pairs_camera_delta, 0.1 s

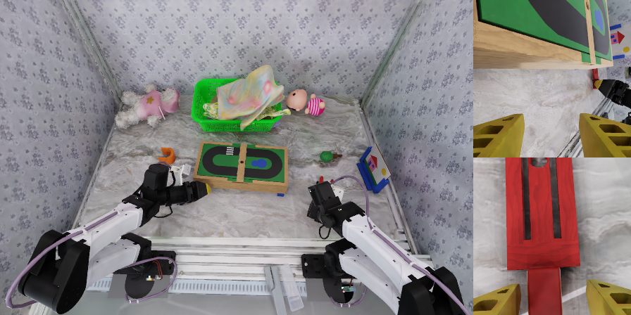R 301 193 892, 20 13 97, 92 31 -24, 44. L -104 116 861, 82 -2 58, 54 -33 -77, 40. Camera 869, -1 -56 -83

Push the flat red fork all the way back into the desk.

R: position x=-7 y=-1 z=+2 rotation rx=-0.4 ry=-2.2 rz=-0.4 grip=+1 | L: position x=+0 y=+0 z=+0 rotation rx=+0.0 ry=+0.1 rz=+0.0 grip=-1
